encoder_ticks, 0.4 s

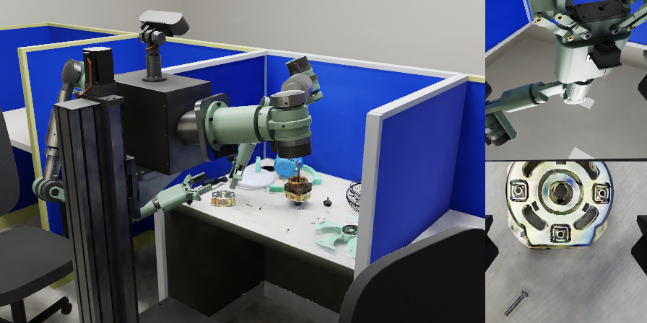R joints -1 104 -16 -34 129 62 -81, 416 131 79, -18 31 -93, 73 67 8, 71. L joints 110 110 -83 -79 -149 55 -10, 308 144 119, 76 -54 37, 54 83 10, 75. Camera -1035 -1150 871, 72 61 -34, 65 -76 0
2042,3237,1862,1656,3518,2749,1126,71,3298,3302,1103,1145,347,2671,1930,75

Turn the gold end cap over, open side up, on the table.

1966,3278,1860,1770,3514,2768,1066,72,3298,3302,1103,1145,347,2671,1930,75
